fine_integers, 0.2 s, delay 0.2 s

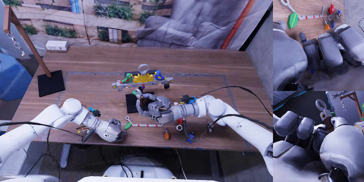R 411 16 296, 39 77 51, 83 -53 17, 14, tips -45 -153 236, -44 -176 237, -19 -135 143, 4 -133 146, 21 -137 140. L 392 111 41, 71 -50 -50, -57 -82 1, 38, tips -83 142 217, -82 190 217, -35 141 113, -14 141 110, 7 145 107. Camera 30 10 881, 58 4 -81, 6 -100 0
41081,1603,29555,-10060,-7694,-19985,1448,-4547,-15296,23610,-4435,-17551,23703,-1882,-13519,14331,426,-13264,14611,2117,-13676,13966,39172,11053,4085,23704,-7320,13714,3806,-8272,14235,21702,-8250,18995,21749,-3503,14149,11336,-1358,14129,10957,712,14506,10728

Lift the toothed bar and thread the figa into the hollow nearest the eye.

41099,1598,29582,-10054,-7685,-19981,0,-4557,-15271,23622,-4434,-17548,23702,-1879,-13514,14339,430,-13258,14624,2118,-13675,13967,39845,9972,3189,23402,-7883,13723,4078,-8271,14237,21701,-8243,18980,21747,-3503,14150,11336,-1360,14134,10948,710,14517,10714
